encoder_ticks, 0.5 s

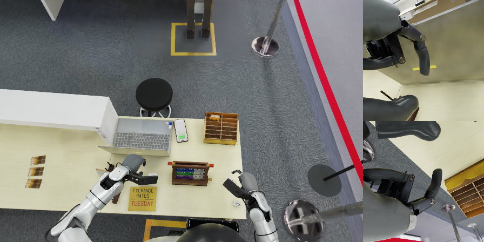R joints -2 -17 13 -108 37 19 21, 395 -192 212, 39 60 -70, 88 -47 8, 41, tips 70 87 125, 69 129 145, 46 91 76, 21 106 83, 1 113 79. L joints -30 41 -42 -98 -32 -26 14, 416 257 210, 7 -11 -99, -98 18 -9, 28, tips 59 -109 100, 57 -137 124, 32 -104 59, 13 -114 66, -8 -116 61. Camera 71 36 1385, 47 3 -88, 6 -100 0
2023,1850,2196,814,2469,2263,2292,41,70,87,125,69,129,145,46,91,76,21,106,83,1,113,79,1705,2515,1572,937,1684,1750,2209,28,59,-109,100,57,-137,124,32,-104,59,13,-114,66,-8,-116,61

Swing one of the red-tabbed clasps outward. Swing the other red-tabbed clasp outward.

1949,1871,2204,833,2472,2383,2296,29,68,93,119,67,124,144,46,91,76,21,106,83,1,113,79,1707,2470,1581,965,1697,1801,2182,20,59,-111,96,56,-134,123,32,-104,59,13,-114,66,-8,-116,61
